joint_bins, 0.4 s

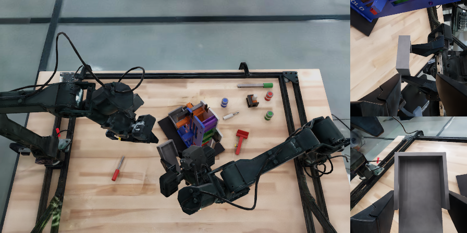R joints 25 112 93 -31 56 67, -65 30 244, 61 67 -42, 57 -74 -35, 50. L joints 0 79 82 -49 11 -73, -37 85 315, -20 -70 -69, -29 -63 72, 35. Camera -310 11 1041, 43 1 -90, 0 -100 -1

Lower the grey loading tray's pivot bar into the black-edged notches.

130 126 126 131 136 134 27 128 128 128 128 128 128 112
